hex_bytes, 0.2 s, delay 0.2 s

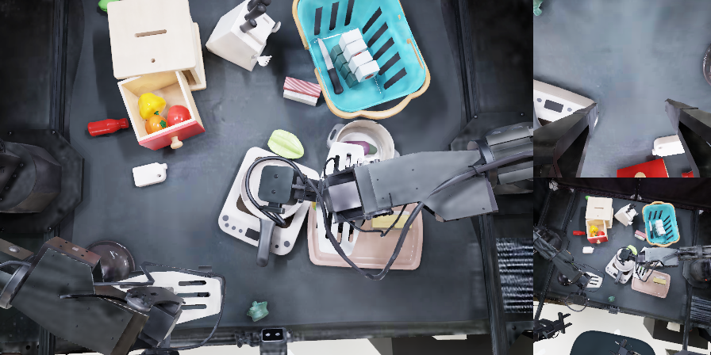R 105 562 30, -2 100 0, -16 0 -99, 37. L -137 568 -90, 0 100 1, -100 0 -4, 59. Camera 699, 0 99 13, 100 0 0

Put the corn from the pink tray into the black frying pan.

68B7D38228058047C7FDE800800800800800800012
